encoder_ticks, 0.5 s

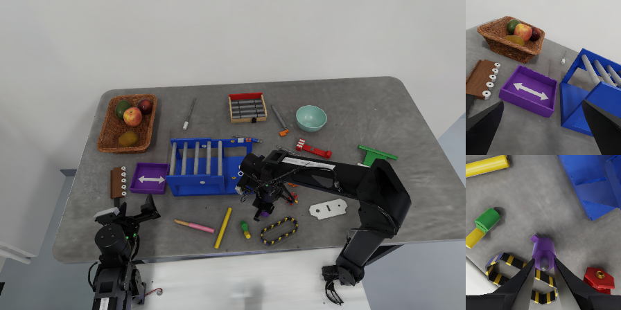R joints 44 96 65 -58 -2 -10, 208 -102 65, -1 -1 -100, 82 -57 0, 21. L joints -1 0 0 -14 4 -22, 236 294 116, 96 -4 -28, 6 -93 36, 87. Camera -134 23 865, 57 -4 -82, -8 -100 -1
2552,3135,2785,1392,2026,1937,21,2042,2047,2048,1890,2094,1796,87

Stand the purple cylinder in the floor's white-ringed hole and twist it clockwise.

2553,3121,2831,1332,2026,1938,0,2042,2047,2048,1890,2094,1796,87
